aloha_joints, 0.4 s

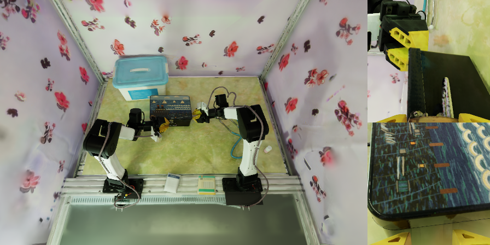R joints 12 118 64 0 -63 -54, 386 -69 68, 7 93 -36, 100 -5 6, 23. L joints -12 101 33 38 62 107, 314 85 94, 21 -95 -24, -23 19 -95, 29. Camera -165 -3 950, 50 -1 -87, -1 -100 0
[-0.211, 1.768, 0.581, 0.659, 1.082, 1.866, 0.31, 0.208, 2.055, 1.120, -0.002, -1.107, -0.951, 0.24]

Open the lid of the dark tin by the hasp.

[-0.273, 1.882, 0.575, 0.878, 1.111, 1.818, 0.21, 0.261, 2.058, 1.121, -0.022, -1.154, -0.958, 0.24]
